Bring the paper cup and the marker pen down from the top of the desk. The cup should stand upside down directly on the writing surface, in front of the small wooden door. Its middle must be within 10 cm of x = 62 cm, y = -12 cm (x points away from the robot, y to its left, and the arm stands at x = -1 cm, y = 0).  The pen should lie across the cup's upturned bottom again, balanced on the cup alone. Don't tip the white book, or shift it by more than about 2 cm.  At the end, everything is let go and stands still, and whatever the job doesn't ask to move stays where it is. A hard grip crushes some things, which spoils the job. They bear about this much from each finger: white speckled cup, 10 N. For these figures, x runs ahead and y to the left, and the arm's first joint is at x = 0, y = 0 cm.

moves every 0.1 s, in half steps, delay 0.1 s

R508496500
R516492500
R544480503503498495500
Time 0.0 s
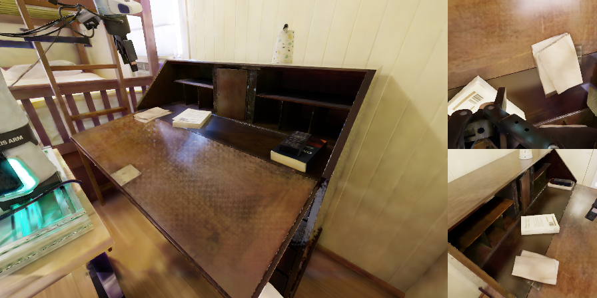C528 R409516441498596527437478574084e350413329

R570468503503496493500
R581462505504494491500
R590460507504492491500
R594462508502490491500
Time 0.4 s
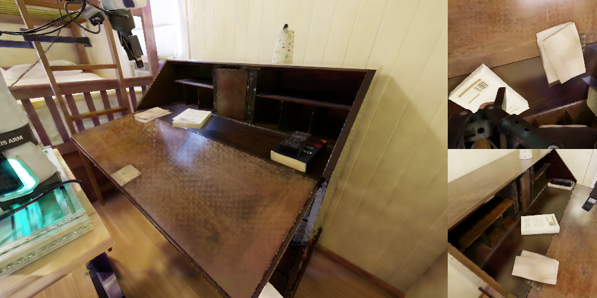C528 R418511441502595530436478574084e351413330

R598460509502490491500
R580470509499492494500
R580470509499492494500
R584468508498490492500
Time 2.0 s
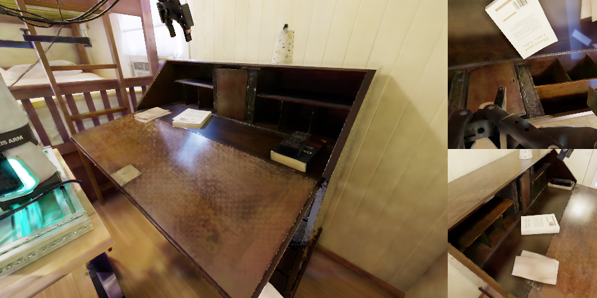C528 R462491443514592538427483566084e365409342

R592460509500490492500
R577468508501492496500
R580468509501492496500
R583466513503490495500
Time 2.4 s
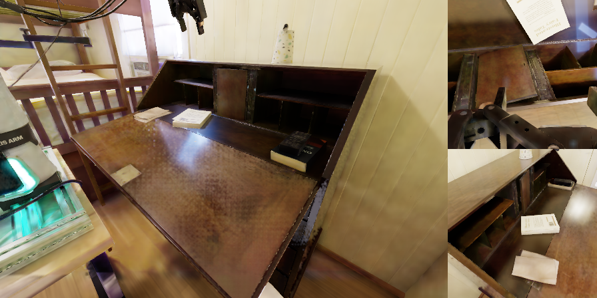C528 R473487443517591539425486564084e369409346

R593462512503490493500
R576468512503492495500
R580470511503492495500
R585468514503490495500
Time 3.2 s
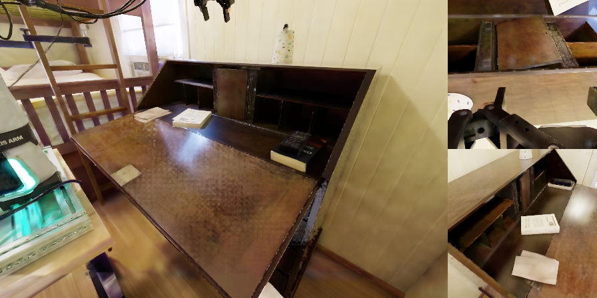C528 R495478444521588543421490560084e380411355

R597468514503490493500
R583474513503490495500
R587476514503490495500
R591476515503490493500
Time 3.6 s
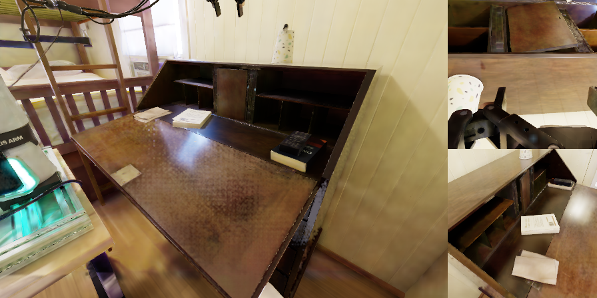C528 R505475445523587544419491558084e385412360

R601472515504490491500
R585478512503492493500
R589480513503492493500
R593480514505490493500
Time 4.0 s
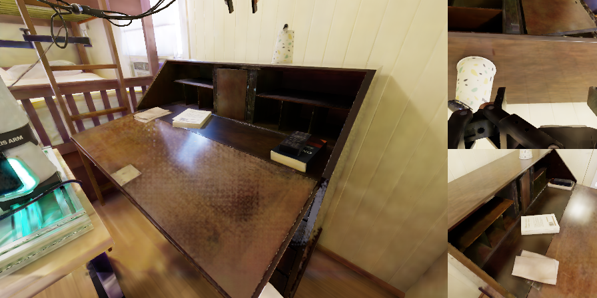C528 R516472445525585546418493557084e392415365

R604478516504490491500
R587482514503490493500
R591486513502490491500
R596486516504490491500
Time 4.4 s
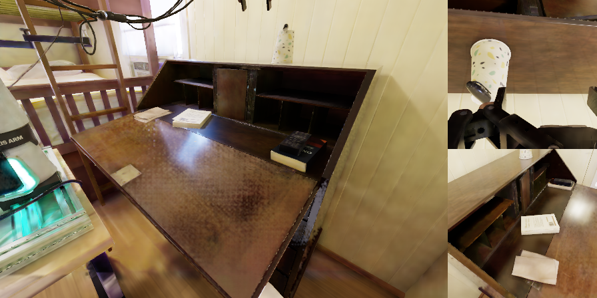C528 R529470446527583549416495554084e401421371

R600484517504490491500
R587486516505490493500
R579490515503490493500
R571492517503490493500
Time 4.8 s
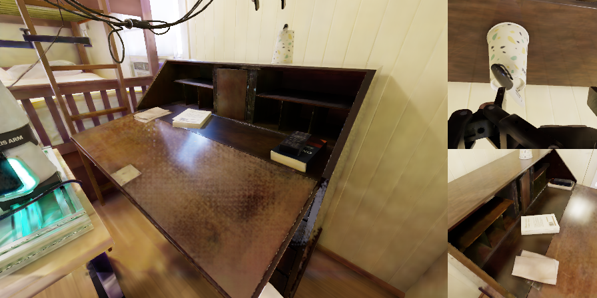C528 R541469446528582550415497553084e409427374

R564490519505492493500
R555490517505492493500
R546490514505492493500
R538490514503492495500
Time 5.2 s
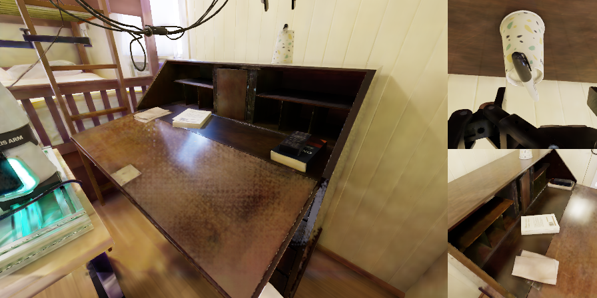C528 R548470447529581551415498552084e415433376

R534490513503492495500
R525490511503492497500
R525490511503492497500
R524490509503492497500
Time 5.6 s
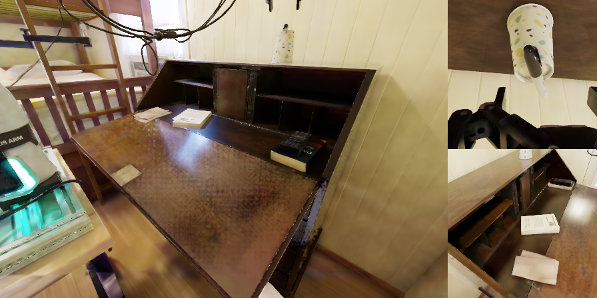C528 R552470447530580552414499551084e419437377

R524490509503494495500
R521492510503494495500
R512492510503494497500
R508492510503494497500
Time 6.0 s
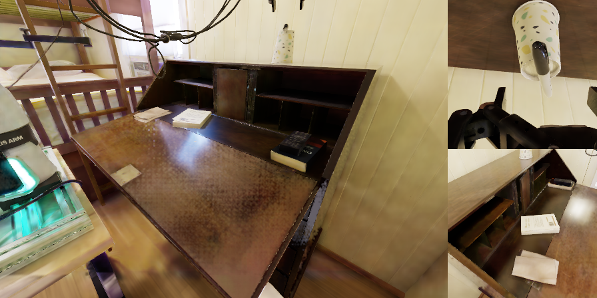C528 R554470448530580552414500551084e422439377

R506490509504494499500
R504490507504494499500
R503490505504494499500
R505492503
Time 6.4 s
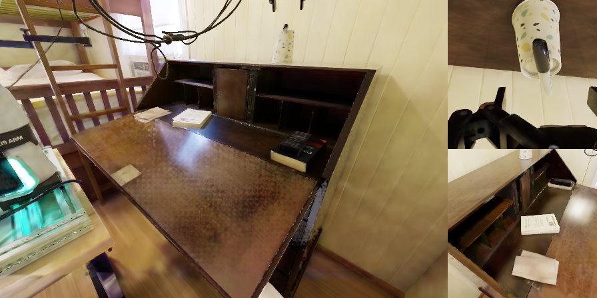C528 R555469448530579553413500550084e423441377

R503496503
R503498503
hold
hold
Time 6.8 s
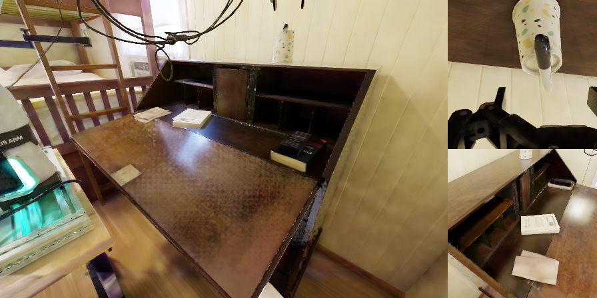C528 R555468449529579554412500548084e424442377

hold
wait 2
R500504502
R501510506
R502512508
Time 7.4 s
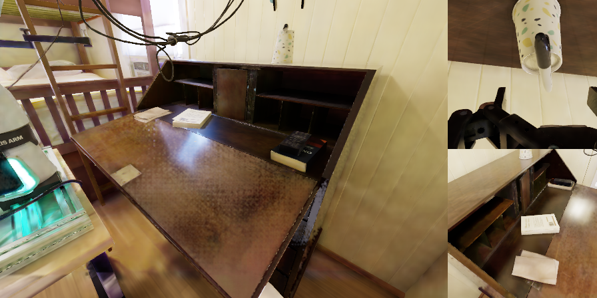C528 R555469449529579554412500548084e424442377

R504514509
R505514513
R507512513
R507512513
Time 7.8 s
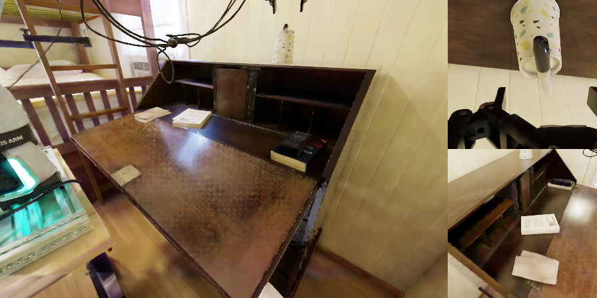C528 R555471450528579554412499548084e425443377

R509512514
R509510514
R511510514
R512512516
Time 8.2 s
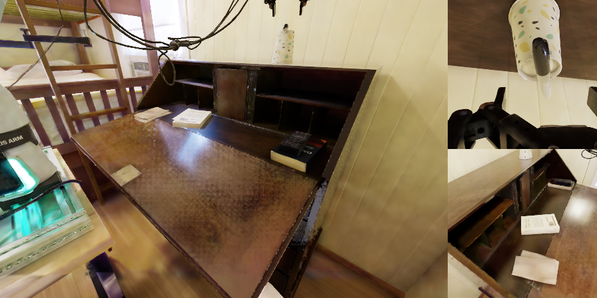C528 R555473452528579554412499547084e426445378

R511510514
R511512514
R511512514
R513510513
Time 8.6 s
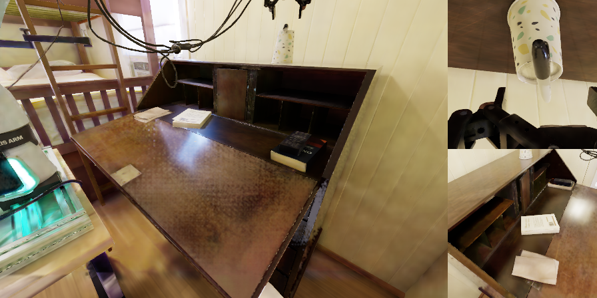C528 R556475453527580554411499546084e427446379

R513512513501504496489
R513512513501506496489
R513512513501506496492
R511514512501504496500
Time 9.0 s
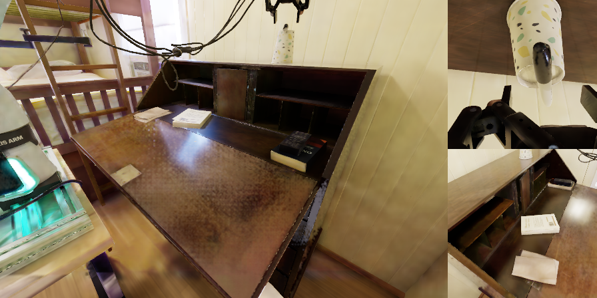C528 R556477454527580554412499547073e427447379

R511516512
R508514510
R508516508
R508516508
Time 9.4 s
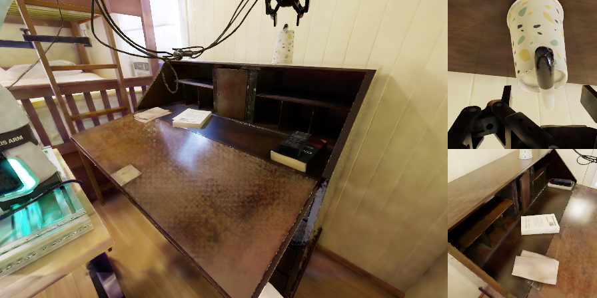C528 R557479455528579554412499547073e427448379

R506516507
R504518507
R503520505
R501520504
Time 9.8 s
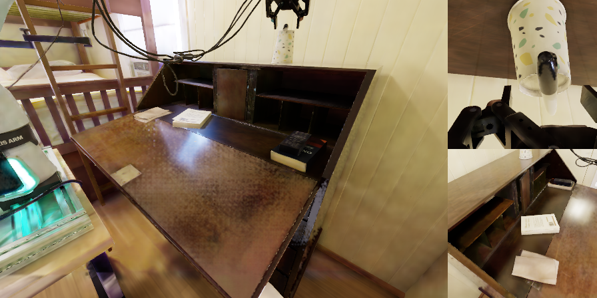C528 R558481455528579554412499547073e428449380

R501518504
R501514504
R499512504500504498492
R498512502500504498492
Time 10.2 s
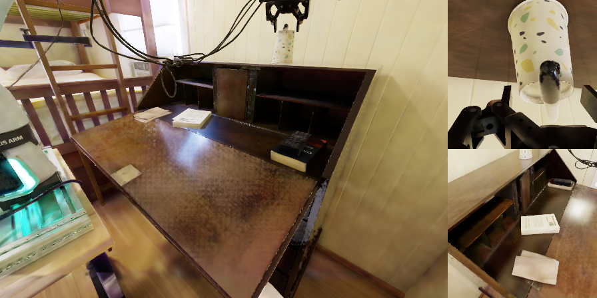C528 R558484455528579554412499547071e428449380

R500514502500504498494
R500514502
R500514502
R501514504
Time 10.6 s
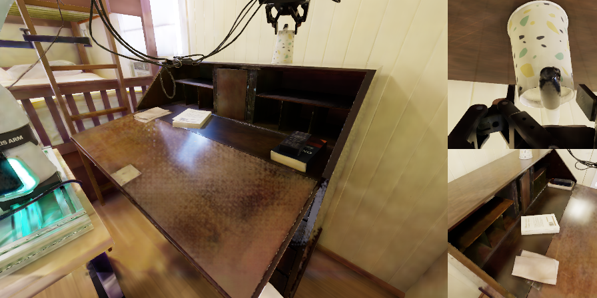C528 R558485455528580554412498547065e428449380

R501514504
R501514504
R501514504
R499514504
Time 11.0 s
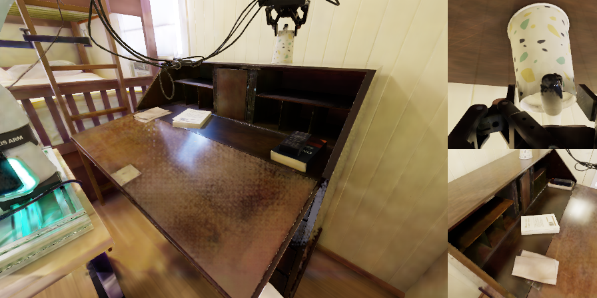C528 R558487455528580554412498548065e427449380

R499512504
R499508504
R498506502
R498504502
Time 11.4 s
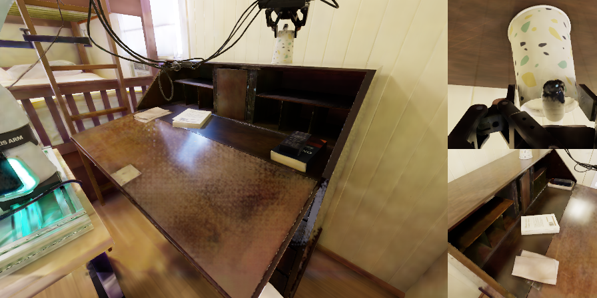C528 R558488456528580554412499548065e427449380

R496504501
R494504499
R493504495
R493504495
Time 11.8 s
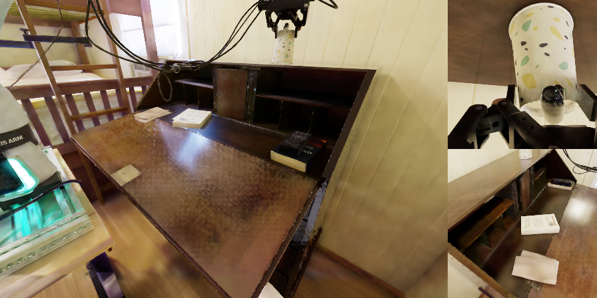C528 R559488456530579554413500549065e427448381

R493502497
R496500499
hold
hold
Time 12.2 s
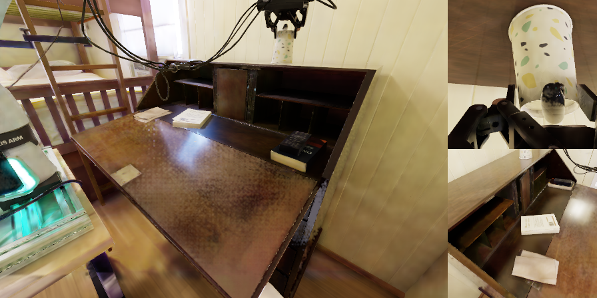C528 R558488456530579554413500549065e426447381

hold
hold
R500502500
R500504500
R500504500
R500504500
R500504500
R500504500
R500504500
R500504500
R500504500
R500504500
R500504500
R500504500
R500504500
R500504500
R500504500
R500504500
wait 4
R500502500
R500498500
R498486498
R496472499
R474454493
R456436487
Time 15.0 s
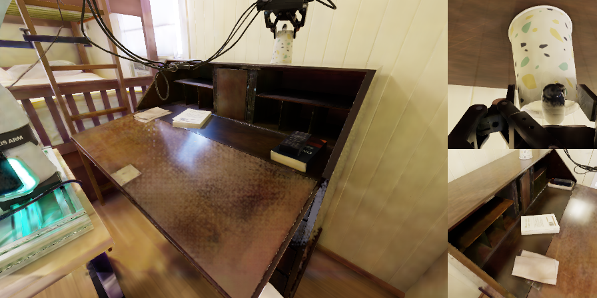C528 R557488456528580553412499548065e425445381

R432436480
R412442470
R407454467
R400464463503502493500
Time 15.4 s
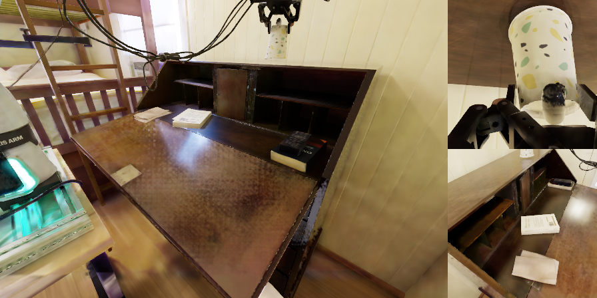C528 R550484455527580553412498548065e419439380

R395472460503502493500
R395478460501502494500
R391478458501502494500
R389476461501502494500
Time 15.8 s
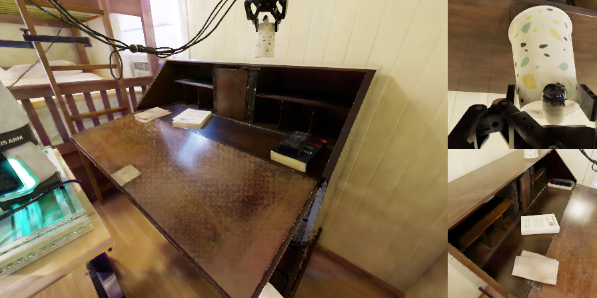C528 R535483451527580553412497548065e406425374

R394474464502500491500
R394476464502500491500
R394482464502500491500
R399484467502502491500
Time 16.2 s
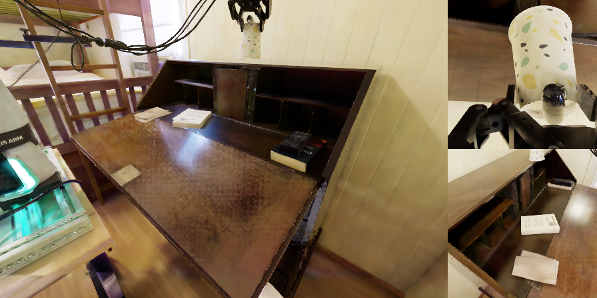C528 R523484447526580554412497548065e396418368

R403496470502502489500
R406504473502502489500
R413510476502502489500
R423524478502500489500
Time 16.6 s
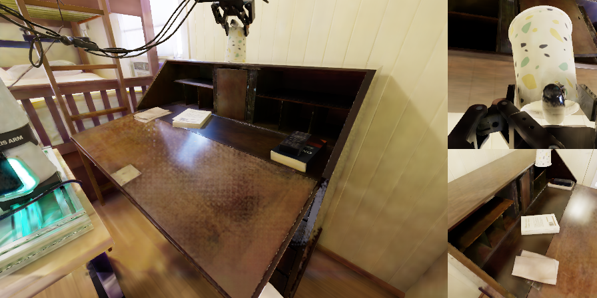C528 R508489442526581553413496548065e386413360

R434534480501500487500
R445538483502500489500
R461544492504502489500
R473550498506502489500
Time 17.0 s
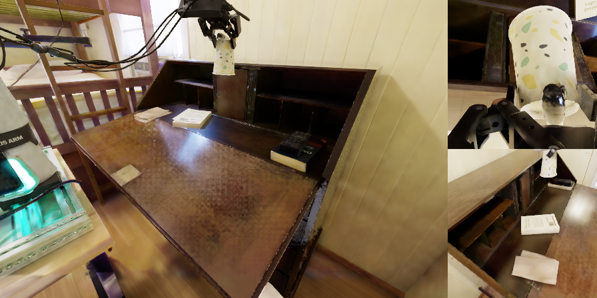C528 R498500439525581552412497547065e382411357

R484548500506502489500
R497554503504502489500
R507560505504504489500
R516562509502504489500
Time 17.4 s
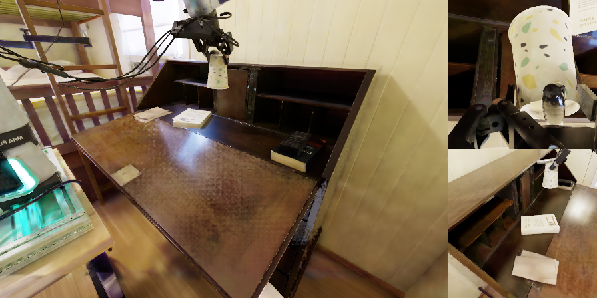C528 R493512438525580554412496547065e382412358

R523568509500504490500
R525570511499502488500
R527568512499502488500
R527570512499502488500
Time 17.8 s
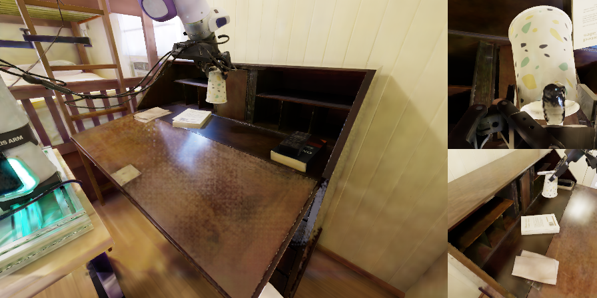C528 R492526437525580554412496547065e387414364

R529570512500504490500
R532564514500504490500
R536540515500504490500
R538530514500504490500
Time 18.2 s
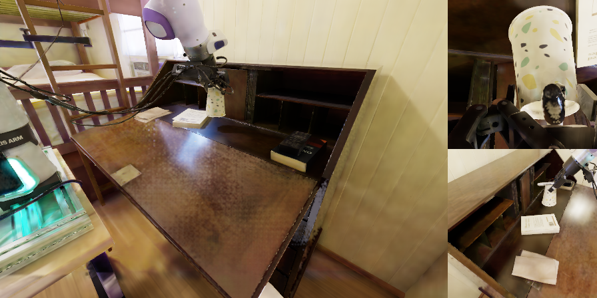C528 R491539437525580554412496547065e392417370

R538522514500504490500
R537518512500504490500
R535516511500504490500
R535512511500504490500
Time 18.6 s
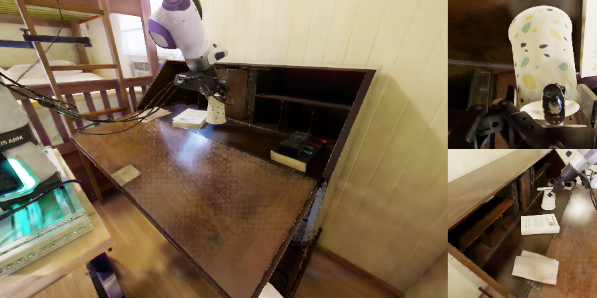C528 R492545438526580554412496547065e395419373

R533508511500504492500
R533506511500504492500
R533498511500504492500
R531498512500504492500
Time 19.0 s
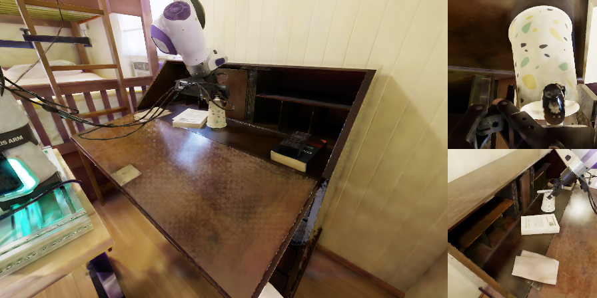C528 R492548437526580554412497547065e397420375

R531498512500504492500
R529498512500504492500
R529494512500504492500
R529490512498504492500
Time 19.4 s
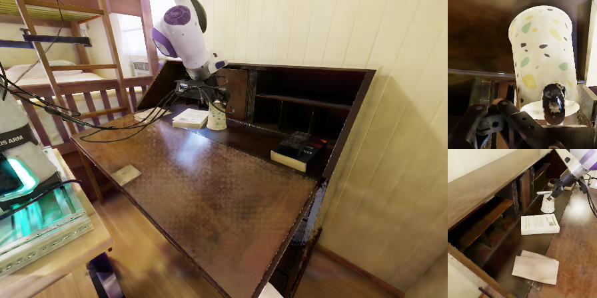C528 R492550438526580554412497547065e398421376

R529486512498504492500
R529484510498504492500
R529484510500504492500
R529484510501504494500
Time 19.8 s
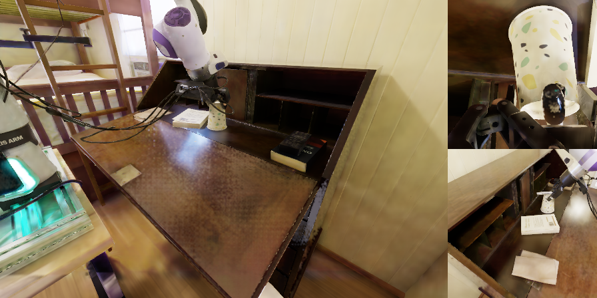C528 R492550438527580554412498547065e398422376

R524486509501502494500
R517492504
R509498502
hold
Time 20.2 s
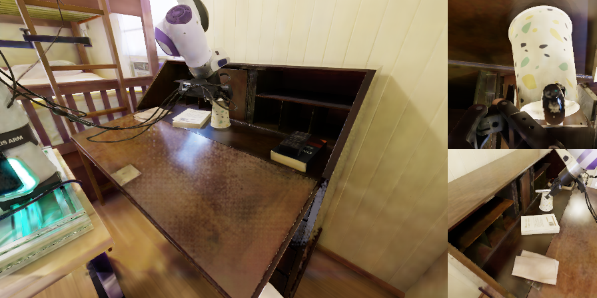C528 R496548439530579554412500548065e399422376

hold
hold
hold
hold
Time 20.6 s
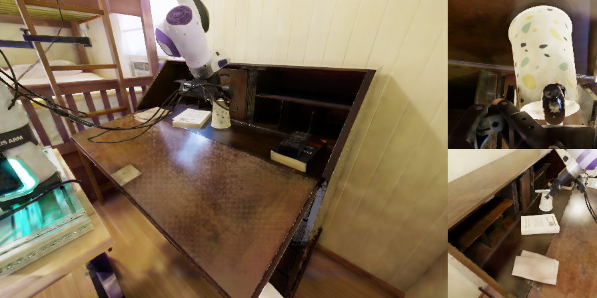C528 R496549439530579554412500548065e399422377

hold
R500500500
R500504500
R500506500
R500510500
R500512500
R500512500
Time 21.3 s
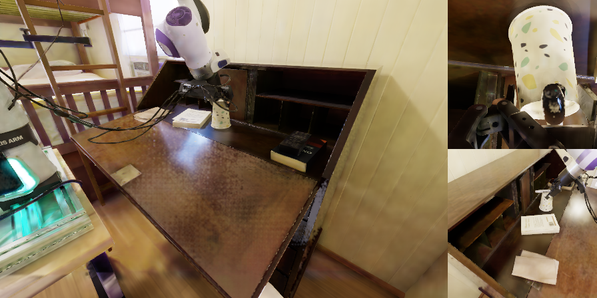C528 R496549439530579554412500548065e400422377

R500512500
R500512502
R502512502
R502512502
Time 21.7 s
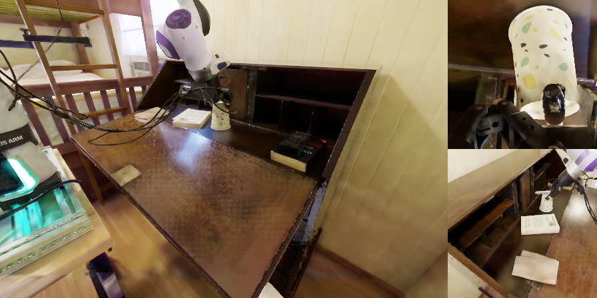C528 R495551439530579554412500548065e400423377

R502512502
R502512502
R500512502
R500514502
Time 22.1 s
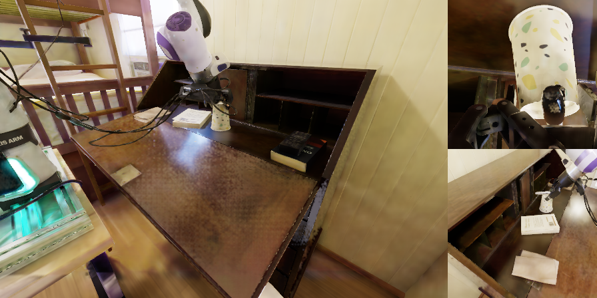C528 R496552439530579554412500548065e401423378

R500500500
hold
hold
hold
R500500500500500500519
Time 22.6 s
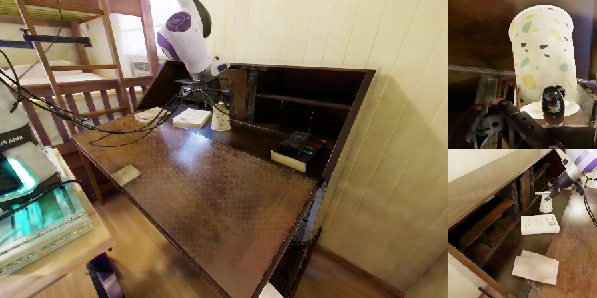C528 R496552439530578554413501548065e401423378

R500500500500500500519
R500500500500500500516
R498500500500500500507
R498492500
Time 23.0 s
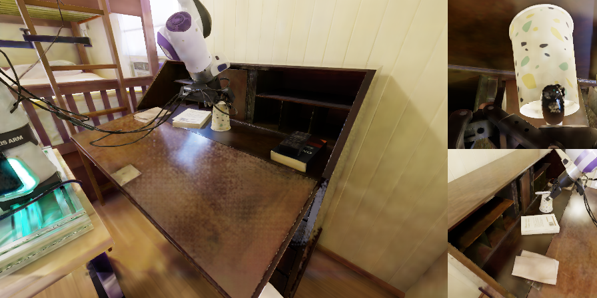C528 R496552439531578554413501548084e401423378

R498482500
R497440497
R494400491
R482370473
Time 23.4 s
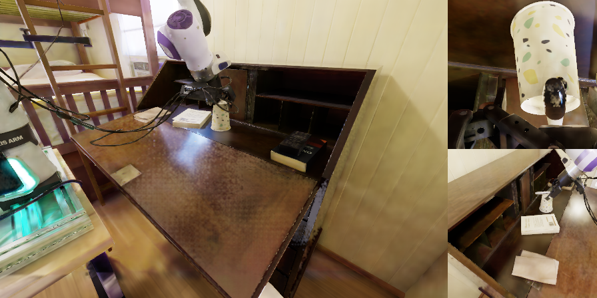C528 R497548439530579554412502547084e399422375

R463358453
R452388447
R448424450503504505500
R453462465503502505500
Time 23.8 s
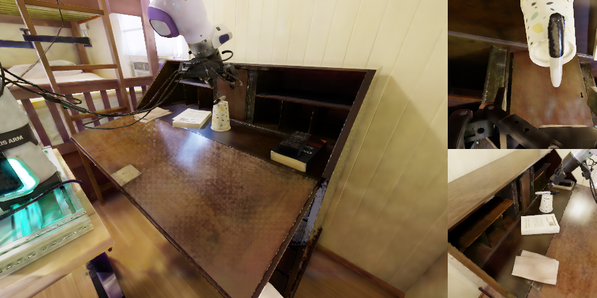C528 R497529435532578554412503548084e391416368

R462488478501502506500
R470502484501500506500
R475504489499500506500
R479502490501500506500
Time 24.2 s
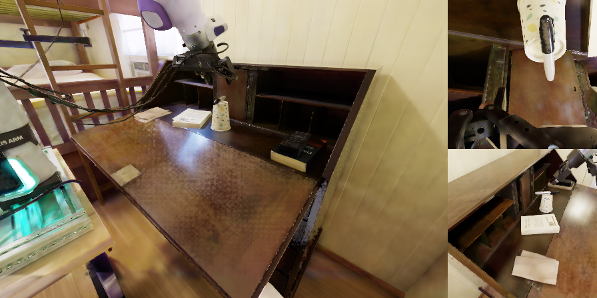C528 R495528433532578554412503548084e388414364

R482500492
R482498494
R485496497
R488494501
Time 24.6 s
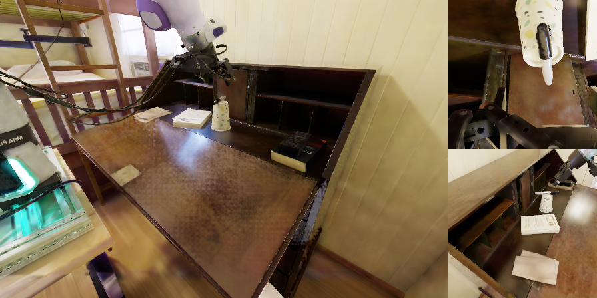C528 R493529432531578554413502549084e387414364

R495496503
hold
hold
hold
